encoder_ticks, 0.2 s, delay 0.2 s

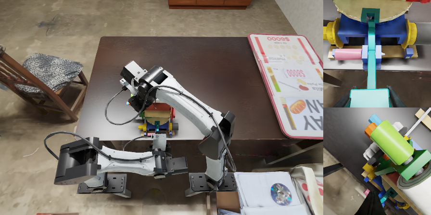R joints 50 109 116 -78 2 4, 275 70 237, 24 25 -94, 72 -69 0, 0. L joints -84 92 51 -44 -49 -84, 154 -3 90, 76 2 -65, 4 -100 0, 30. Camera -98 -2 843, 51 -2 -86, -2 -100 2
2620,3290,3373,1165,2066,2090,0,1093,3094,2628,1543,1491,1093,30

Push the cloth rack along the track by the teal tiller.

2593,3330,3428,1161,2059,2068,0,1093,3094,2628,1543,1491,1093,0
